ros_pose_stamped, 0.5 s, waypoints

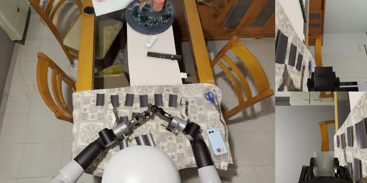R 449 -75 114, 53 85 0, 0 0 -100, 47. L 415 -52 114, 53 -85 0, 0 0 100, 47. Camera 75 1 1243, 38 0 -92, 0 -100 0
right_pose: {position: {x: 0.4487, y: -0.0746, z: 0.1144}, orientation: {x: -0.680, y: 0.198, z: -0.196, w: 0.679}}
right_gripper: {position: 0.0467}
left_pose: {position: {x: 0.4146, y: -0.0525, z: 0.1137}, orientation: {x: 0.681, y: 0.195, z: 0.194, w: 0.679}}
left_gripper: {position: 0.0466}

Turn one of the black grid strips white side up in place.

right_pose: {position: {x: 0.4458, y: -0.0800, z: 0.1121}, orientation: {x: -0.716, y: 0.172, z: -0.206, w: 0.644}}
right_gripper: {position: 0.0429}
left_pose: {position: {x: 0.3986, y: -0.0366, z: 0.1136}, orientation: {x: 0.709, y: 0.194, z: 0.191, w: 0.650}}
left_gripper: {position: 0.0644}
